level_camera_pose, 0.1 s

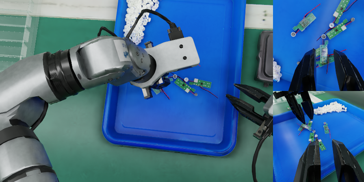R 122 633 104, -77 28 57, 60 2 80, 17. L -3 669 146, 35 93 8, 27 -1 -96, 25. Camera 711, -8 98 17, 100 8 0
R530658276423528557560502580017 L499667287535593508527499404025

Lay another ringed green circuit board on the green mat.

R531658276423528557560502580016 L500667287535593509526499404025
